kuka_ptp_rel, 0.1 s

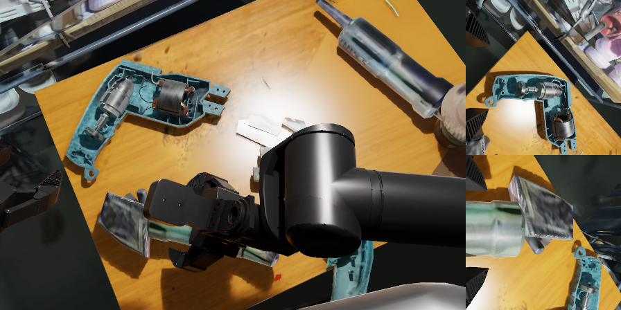R joints -24 -28 67 -114 -46 63 -19, 277 55 36, 25 45 -86, 87 -50 0, 86. L joints 9 39 -5 -127 9 61 -33, 400 229 117, 46 -41 -79, -67 -75 0, 73. Camera 152 11 905, 23 -7 -97, -28 -96 0

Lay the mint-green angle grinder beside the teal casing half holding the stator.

R: PTP_REL {A1 0.51, A2 -0.74, A3 -2.11, A4 -3.27, A5 -2.73, A6 3.01, A7 -2.06}
R: GRIP(86.3)
L: GRIP(73.7)
